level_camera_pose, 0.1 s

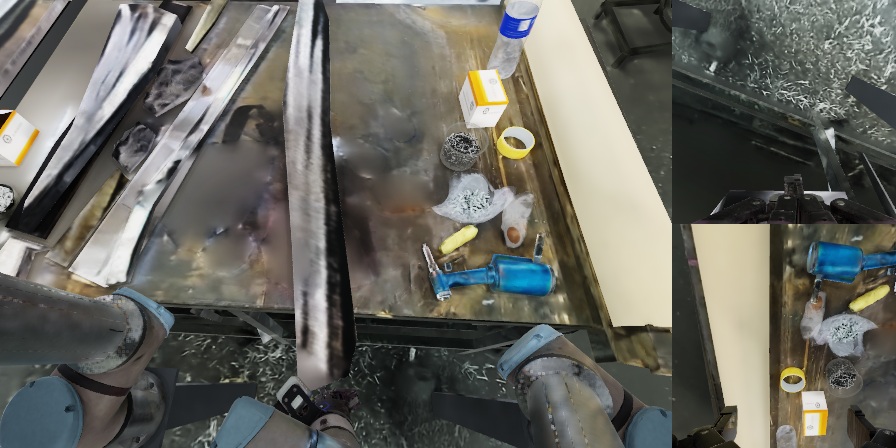R 510 324 277, 4 87 49, -100 2 4, 88. L -41 740 -25, -12 94 32, -94 0 -33, 0. Camera 760, -2 90 44, 100 2 0
R627581319504587549400502504088 L490685244488594532406500467000

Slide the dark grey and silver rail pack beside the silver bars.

L489684248488594533406500467000
